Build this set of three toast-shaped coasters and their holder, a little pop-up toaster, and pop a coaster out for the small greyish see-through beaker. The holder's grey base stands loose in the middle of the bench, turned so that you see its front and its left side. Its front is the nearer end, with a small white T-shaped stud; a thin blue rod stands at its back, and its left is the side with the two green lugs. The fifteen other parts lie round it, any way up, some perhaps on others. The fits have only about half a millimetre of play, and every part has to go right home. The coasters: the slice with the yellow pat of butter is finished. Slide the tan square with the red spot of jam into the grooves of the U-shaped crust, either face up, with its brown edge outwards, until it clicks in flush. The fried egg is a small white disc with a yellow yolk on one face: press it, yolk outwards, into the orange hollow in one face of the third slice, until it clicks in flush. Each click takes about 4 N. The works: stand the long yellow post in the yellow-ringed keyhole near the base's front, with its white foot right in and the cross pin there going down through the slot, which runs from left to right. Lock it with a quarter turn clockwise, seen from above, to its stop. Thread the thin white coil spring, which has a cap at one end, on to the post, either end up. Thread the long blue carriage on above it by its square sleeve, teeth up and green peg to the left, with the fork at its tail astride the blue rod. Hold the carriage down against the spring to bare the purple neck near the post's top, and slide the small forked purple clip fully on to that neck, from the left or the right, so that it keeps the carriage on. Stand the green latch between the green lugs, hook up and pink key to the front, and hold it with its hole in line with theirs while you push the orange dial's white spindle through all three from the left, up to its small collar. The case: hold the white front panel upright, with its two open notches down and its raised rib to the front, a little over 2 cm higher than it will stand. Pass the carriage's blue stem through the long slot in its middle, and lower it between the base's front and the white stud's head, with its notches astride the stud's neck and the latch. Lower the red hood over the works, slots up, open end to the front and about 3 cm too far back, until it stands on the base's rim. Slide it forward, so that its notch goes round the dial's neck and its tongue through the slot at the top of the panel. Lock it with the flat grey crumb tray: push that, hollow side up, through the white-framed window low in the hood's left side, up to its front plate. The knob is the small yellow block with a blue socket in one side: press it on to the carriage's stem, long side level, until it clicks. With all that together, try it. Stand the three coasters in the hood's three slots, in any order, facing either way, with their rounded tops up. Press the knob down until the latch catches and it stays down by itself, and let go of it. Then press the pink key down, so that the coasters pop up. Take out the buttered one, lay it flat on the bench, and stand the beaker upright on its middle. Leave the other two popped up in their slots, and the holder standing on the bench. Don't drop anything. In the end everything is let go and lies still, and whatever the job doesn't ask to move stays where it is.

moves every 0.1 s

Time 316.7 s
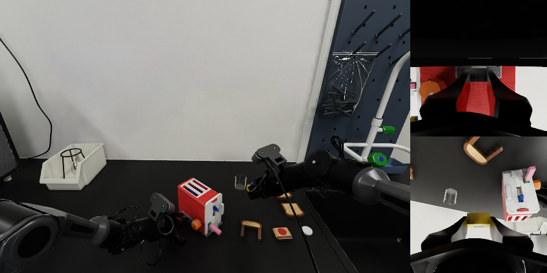C523 R535593365465567565414504449035 L486630373566537565429501571020

R476522475497492501490
R473526476497491501490
R472529476497490500490
R476528480497491500490
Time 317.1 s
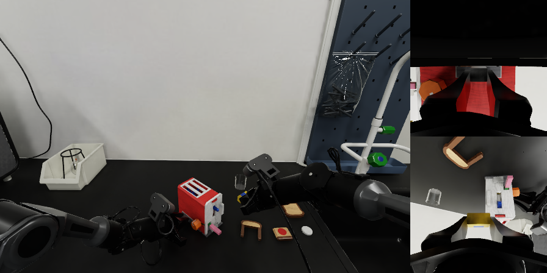C523 R527596357458566562420505440035 L486630373566537565429501571020

R477530486495492500490
R479531491494494500490
R480533493493495500490
R482537493492495499490
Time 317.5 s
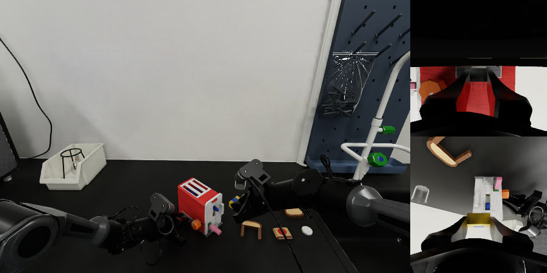C523 R521598355454566560424507435035 L486630373566537565429501571020

R485537493492496499490
R488535496492497499490
R491533498491498500490
R492532500491498500490
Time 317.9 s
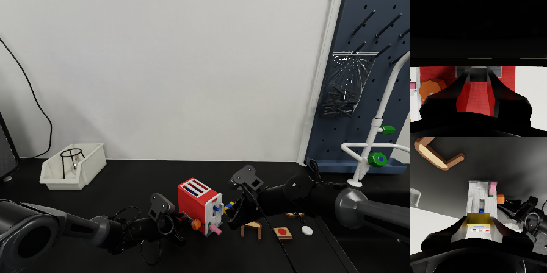C523 R518603355454567558426507433035 L486630373566537565429501571020

R492529501492498500490
R491526501493498500490
R491525500493498500490
R493523499493499501490
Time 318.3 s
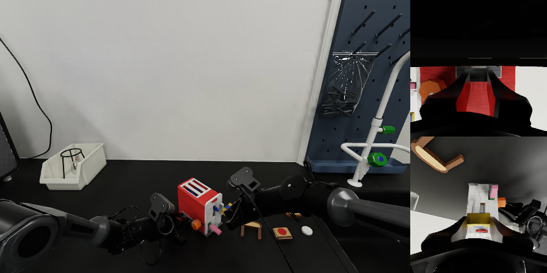C523 R517605356454568557426506433035 L486630373566537565429501571020

R495521498493499501490
R496520497493499501490
R495520497494499500490
R496520496494499500490
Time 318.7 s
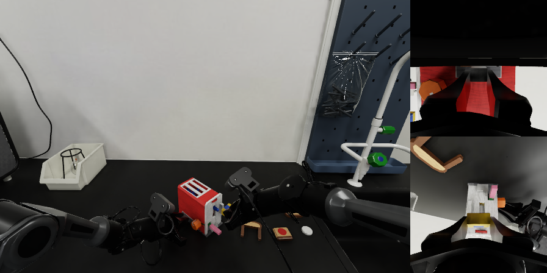C523 R517606356454569556427506432035 L486630373566537565429501571020

R496520496493499501490
R497516496494499501490
R497510496496499500490
R497505496
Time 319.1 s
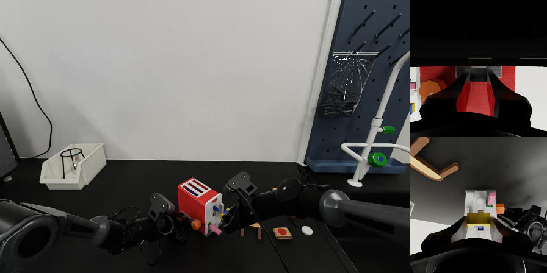C523 R516610356453571553426503432035 L486630373566537565429501571020

R498502497
R500501498
hold
hold
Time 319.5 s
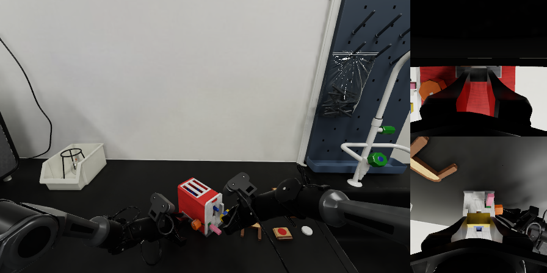C523 R516610356453571552427502432035 L486630373566537565429501571020

hold
hold
hold
R498499502
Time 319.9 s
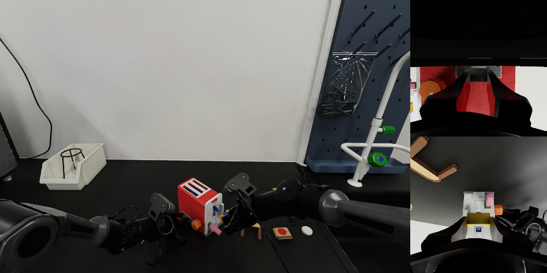C523 R516610355453571552427502432035 L486630373566537565429501571020

R496499504
R496499504
R495499505499500500490
R495499505
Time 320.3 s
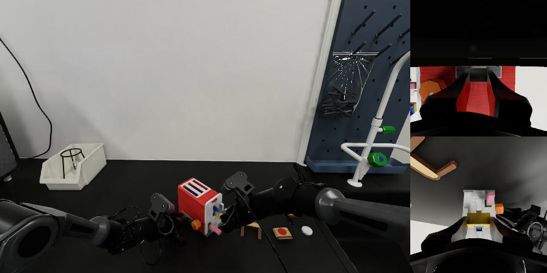C523 R514610357453572552427502432035 L486630373566537565429501571020

R496499504499500499490
R498499503
R499499502
hold
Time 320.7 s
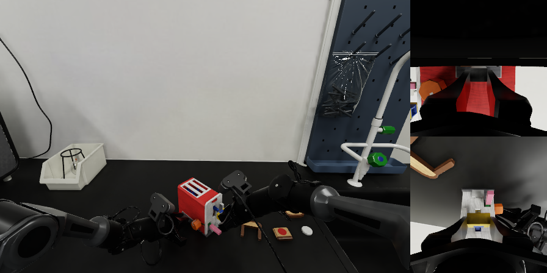C523 R513610357454573551427502431035 L486630373566537565429501571020

hold
R501498501
R501498501
R501498501
R501498501
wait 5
R499499503
R497499504
R497499504
R498502502
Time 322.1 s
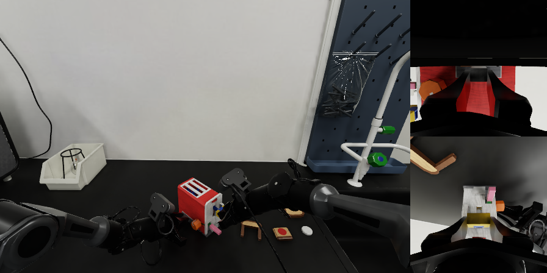C523 R513609359454572552427502431035 L486630373566537565429501571020

R498504500
R498504499
R498504499
R498504499
R499503499
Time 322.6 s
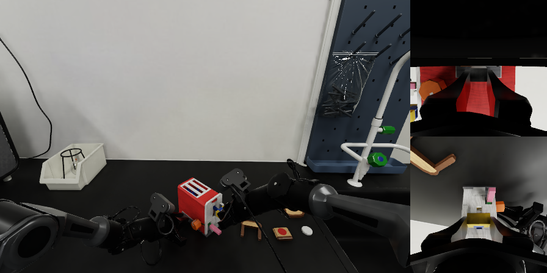C523 R513609359454572551427502431035 L486630373566537565429501571020

R499502500
hold
hold
hold
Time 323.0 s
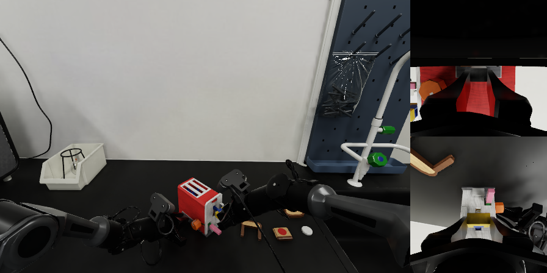C523 R512610358454573551427502431035 L486630373566537565429501571020

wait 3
R499499501
R499499502
R498500502
R498500501
R498501501
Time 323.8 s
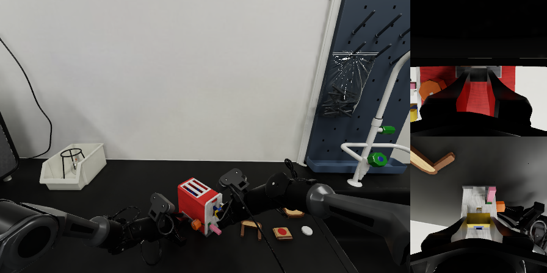C523 R512610359454572551427502432035 L486630373566537565429501571020

R498500501
R498500501
R498500501
hold
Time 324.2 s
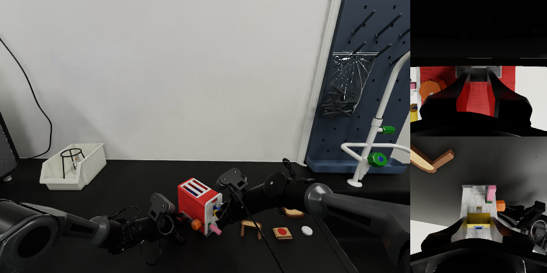C523 R511610360454572551427502432035 L486630373566537565429501571020

R499500501
R498500501
R498500501
R498500501
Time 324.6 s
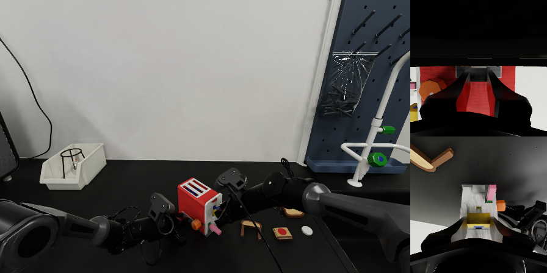C523 R511610360454572551427502432035 L486630373566537565429501571020

hold
hold
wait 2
R499500500
R497500501
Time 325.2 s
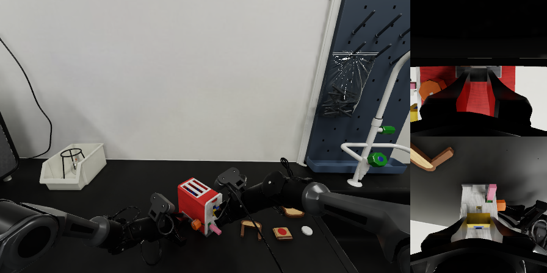C523 R511610361454573551427502431035 L486630373566537565429501571020

R497500502
R497500504
R497500504
R496500504
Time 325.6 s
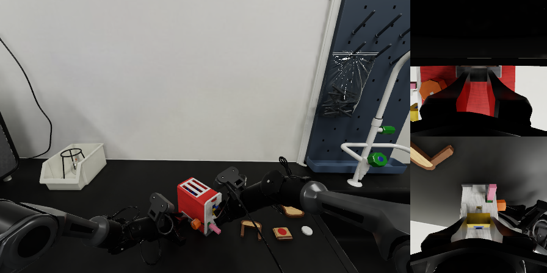C523 R510610361454573551427502431035 L485630374565537566429501570020

R496500504
R496500504
R496500504
R495500505
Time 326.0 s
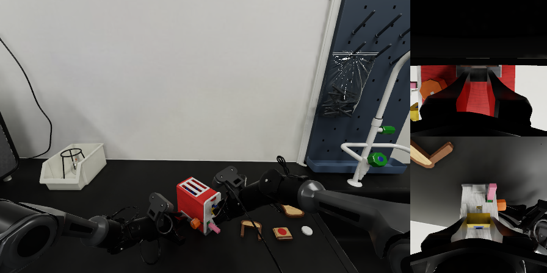C523 R509610362454573551427502431035 L485630374565537566429501570020

R496500504 L502500499
R498500502
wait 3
L503500498
L505500496
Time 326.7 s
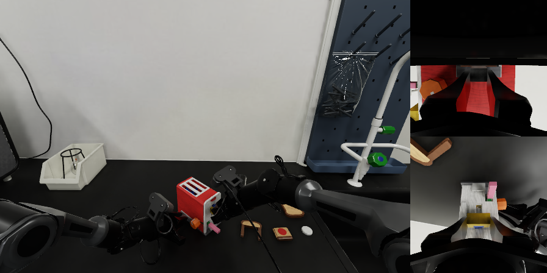C523 R509610363454573551427502431035 L485630374565537566429501570020

L506500496
L506500495
L507500494
L508500493
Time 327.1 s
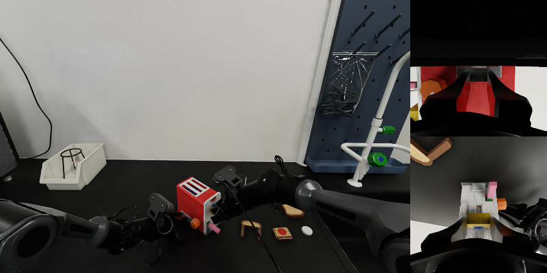C523 R509610363454573551427502431035 L485630374564537567428501569020

L508500494
L508500494
L508500494
L508500494
L508500494
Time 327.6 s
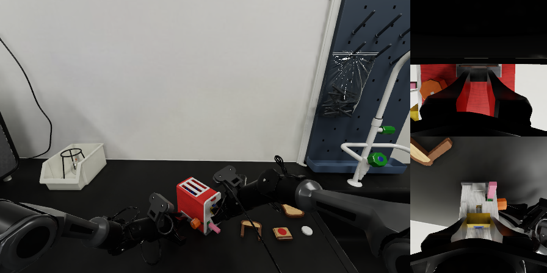C523 R509610363454573551427502431035 L485630374564537567427501569020

L507500494
L507500495
L506500495
L506500495
R501500500 L505500498
R502500499 L503500500
R503500499 L502500501
